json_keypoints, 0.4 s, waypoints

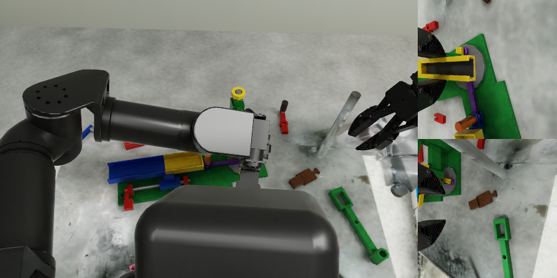R 441 -311 211, -9 49 -87, -98 -20 -1, 35. L 467 -62 114, 50 -3 -87, 8 100 1, 30. Camera -20 18 833, 59 2 -81, 4 -100 0
{"right": {"points": [452.0, -370.0, 315.5, 467.8, -305.8, 211.7, 414.1, -317.0, 211.1]}, "left": {"points": [407.1, -58.6, 218.1, 468.8, -37.6, 114.4, 464.7, -87.3, 113.8]}}

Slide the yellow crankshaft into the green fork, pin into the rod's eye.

{"right": {"points": [452.3, -369.0, 315.7, 468.0, -305.0, 211.5, 413.2, -316.9, 211.0]}, "left": {"points": [406.6, -58.9, 214.4, 468.4, -42.0, 110.9, 465.1, -82.9, 110.4]}}
